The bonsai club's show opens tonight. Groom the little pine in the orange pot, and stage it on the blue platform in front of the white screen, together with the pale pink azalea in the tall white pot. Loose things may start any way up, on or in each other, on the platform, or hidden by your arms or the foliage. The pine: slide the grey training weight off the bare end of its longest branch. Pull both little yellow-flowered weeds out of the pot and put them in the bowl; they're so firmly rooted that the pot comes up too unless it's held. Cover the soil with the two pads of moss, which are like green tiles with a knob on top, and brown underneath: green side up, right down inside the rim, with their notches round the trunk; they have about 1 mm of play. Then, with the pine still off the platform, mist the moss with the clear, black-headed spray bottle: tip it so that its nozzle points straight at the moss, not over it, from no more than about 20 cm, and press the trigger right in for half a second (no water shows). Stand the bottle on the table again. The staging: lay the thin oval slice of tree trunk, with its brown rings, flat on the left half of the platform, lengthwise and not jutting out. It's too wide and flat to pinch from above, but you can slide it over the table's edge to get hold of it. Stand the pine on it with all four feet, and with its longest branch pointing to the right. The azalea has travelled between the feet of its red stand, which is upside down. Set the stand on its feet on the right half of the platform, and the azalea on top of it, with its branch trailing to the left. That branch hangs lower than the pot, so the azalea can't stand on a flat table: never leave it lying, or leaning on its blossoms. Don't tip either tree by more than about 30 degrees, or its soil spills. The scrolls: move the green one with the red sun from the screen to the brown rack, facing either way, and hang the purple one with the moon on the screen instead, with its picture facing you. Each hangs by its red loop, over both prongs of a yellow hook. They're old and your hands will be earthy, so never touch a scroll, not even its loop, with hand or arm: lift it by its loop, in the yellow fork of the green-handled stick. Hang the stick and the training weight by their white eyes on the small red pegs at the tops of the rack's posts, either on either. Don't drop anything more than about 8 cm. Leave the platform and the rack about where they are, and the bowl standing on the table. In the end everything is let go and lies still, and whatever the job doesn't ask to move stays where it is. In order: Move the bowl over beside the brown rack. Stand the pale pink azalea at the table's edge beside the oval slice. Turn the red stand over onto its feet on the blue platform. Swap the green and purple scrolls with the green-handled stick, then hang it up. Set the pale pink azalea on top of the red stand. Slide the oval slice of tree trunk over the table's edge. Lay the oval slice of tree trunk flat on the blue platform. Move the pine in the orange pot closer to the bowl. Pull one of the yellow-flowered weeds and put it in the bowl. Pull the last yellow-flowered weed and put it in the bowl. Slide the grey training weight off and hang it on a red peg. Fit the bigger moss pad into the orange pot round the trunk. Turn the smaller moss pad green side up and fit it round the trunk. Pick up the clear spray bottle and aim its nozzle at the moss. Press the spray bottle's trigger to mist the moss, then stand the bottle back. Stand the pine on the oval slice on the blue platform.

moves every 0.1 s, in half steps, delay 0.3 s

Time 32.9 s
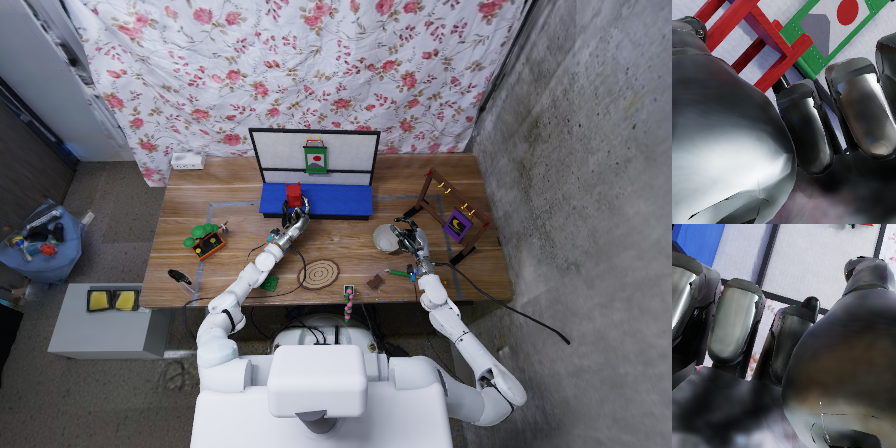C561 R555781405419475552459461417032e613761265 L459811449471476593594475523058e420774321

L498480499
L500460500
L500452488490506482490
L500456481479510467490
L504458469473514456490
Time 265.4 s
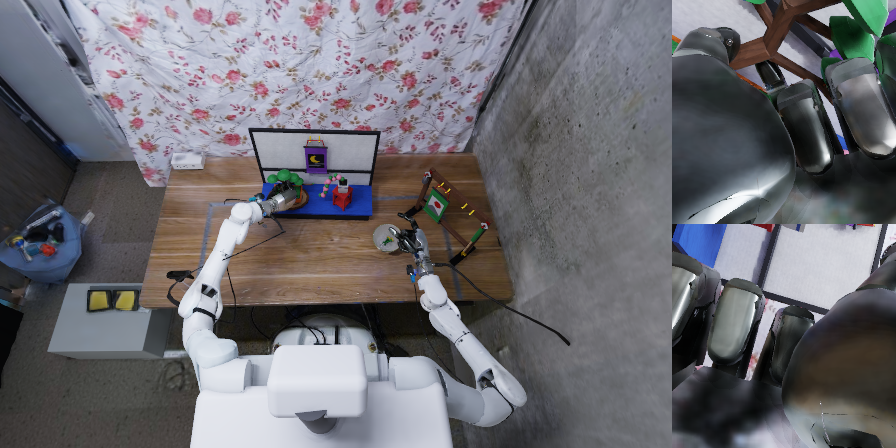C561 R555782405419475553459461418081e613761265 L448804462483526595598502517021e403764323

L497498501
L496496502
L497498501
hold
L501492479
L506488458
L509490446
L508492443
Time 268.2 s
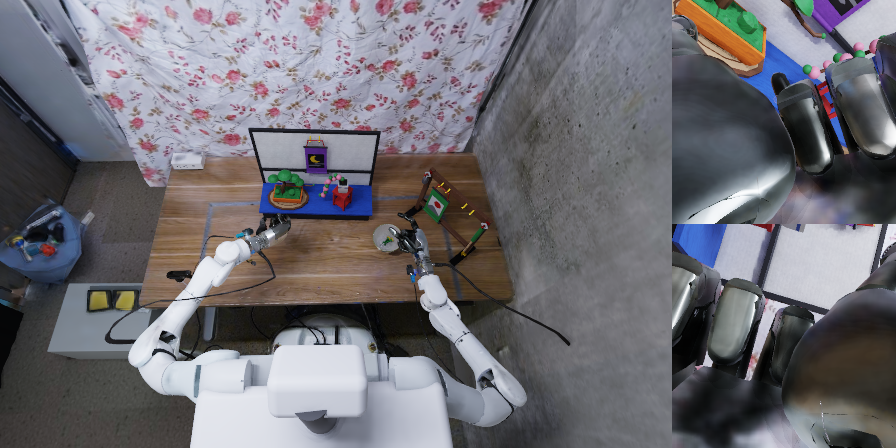C561 R555782405419475553459461418081e613761265 L444796421483526595598503517067e378761289

hold
hold
hold
hold
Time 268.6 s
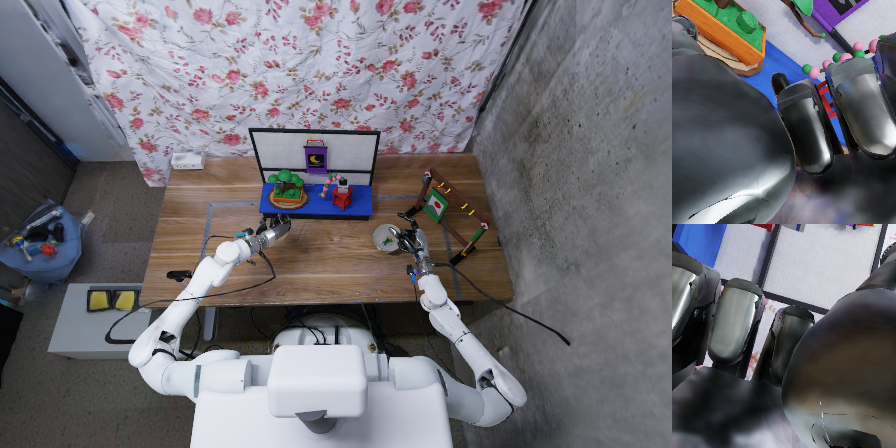C561 R555782405419475553459461418081e613761265 L444796421483526595598503517067e378761289

hold
hold
hold
hold
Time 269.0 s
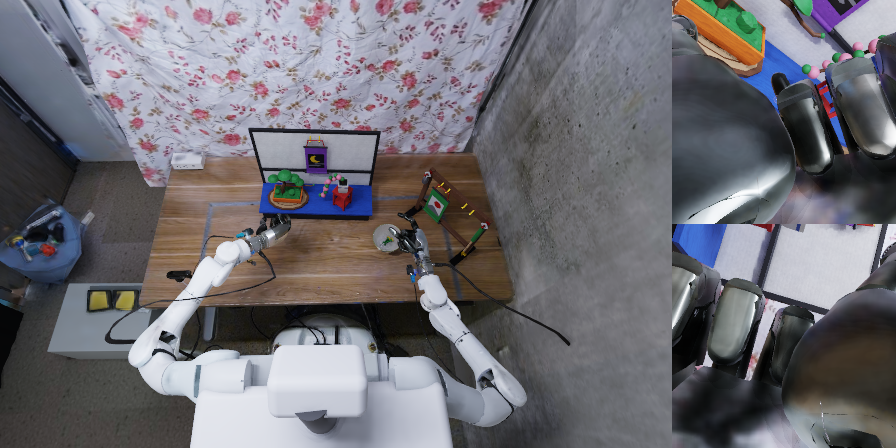C561 R555782405419475553459461418081e613761265 L444796421483526595598502517067e378761289

hold
hold
hold
hold
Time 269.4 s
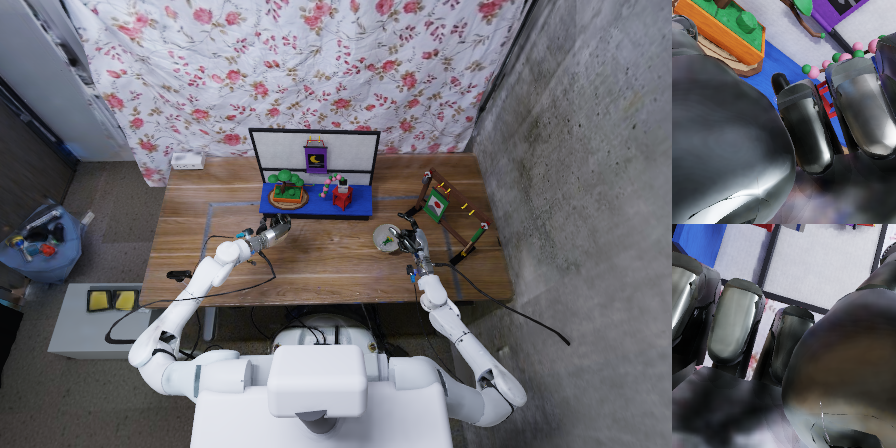C561 R555782405419475553459461418081e613761265 L444796421483526595598502517067e378761289

done
